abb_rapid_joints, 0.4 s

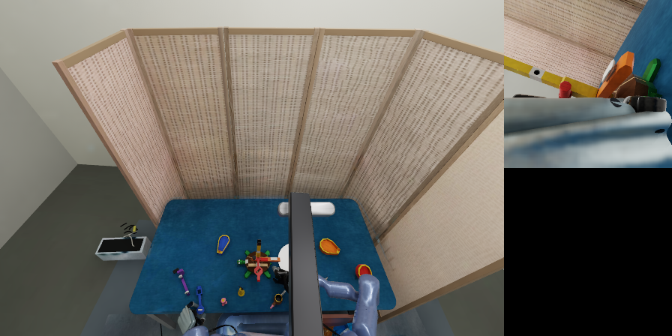R joints 46 -94 39 -106 41 58 12, 381 -23 96, 67 73 10, 32 -17 -93, 22, tips -32 87 128, -31 130 131, -28 83 92, -42 84 79, -72 97 93. L joints 24 -108 -5 -96 -112 -86 -162, 177 344 22, 56 -49 -66, 61 79 -8, 41, tips 19 75 127, 15 138 128, 15 85 84, 29 85 71, 58 99 87. Camera -56 73 1302, 70 4 -72, 5 -100 0
T_ROB_R: MoveAbsJ [46.1,-94.0,38.6,-105.8,41.5,58.0,11.6], vmax, fine, tool0;
T_ROB_R: g_MoveTo 21.6;
T_ROB_R: Set_thumb [-32.3,86.6,128.1];
T_ROB_R: Set_index [-30.9,130.2,130.9];
T_ROB_R: Set_middle [-27.8,83.4,92.0];
T_ROB_R: Set_ring [-41.9,84.1,78.6];
T_ROB_R: Set_little [-71.6,97.5,92.6];
T_ROB_L: MoveAbsJ [24.4,-108.2,-5.3,-96.2,-111.8,-86.3,-162.3], vmax, fine, tool0;
T_ROB_L: g_MoveTo 41.0;
T_ROB_L: Set_thumb [18.6,74.5,126.5];
T_ROB_L: Set_index [15.2,138.3,127.7];
T_ROB_L: Set_middle [14.9,84.8,84.3];
T_ROB_L: Set_ring [29.2,85.0,71.0];
T_ROB_L: Set_little [57.8,98.8,87.3];

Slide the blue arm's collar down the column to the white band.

T_ROB_R: g_MoveTo 26.9;
T_ROB_R: Set_thumb [-32.0,87.4,127.6];
T_ROB_R: Set_index [-30.7,129.4,130.6];
T_ROB_L: MoveAbsJ [24.2,-108.4,-5.6,-95.7,-112.0,-86.2,-162.4], vmax, fine, tool0;
T_ROB_L: g_MoveTo 0.0;
T_ROB_L: Set_thumb [18.2,76.5,125.8];
T_ROB_L: Set_index [15.0,135.6,127.2];
T_ROB_L: Set_little [57.8,98.7,87.2];
